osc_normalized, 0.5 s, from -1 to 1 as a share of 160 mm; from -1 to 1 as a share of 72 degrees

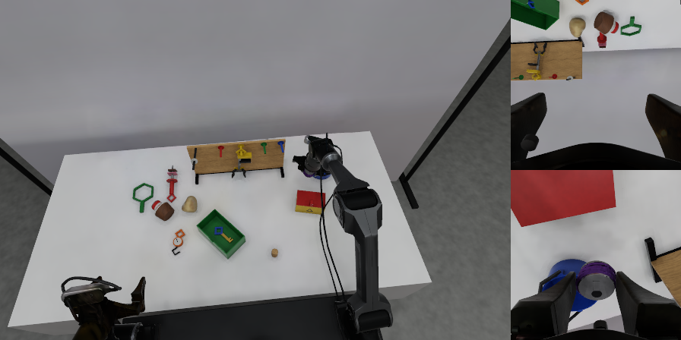R 514 -264 113, 26 -2 -97, 39 92 8, 42. L 110 295 303, 86 -8 -50, 9 100 1, 99. Camera -89 -33 1042, 56 -3 -83, -8 -100 -2

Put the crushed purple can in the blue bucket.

[0.266, -0.276, -0.071, 0.024, -0.026, -0.084, 0.37, 0.000, 0.000, 0.000, 0.000, 0.000, 0.000, -1.00]
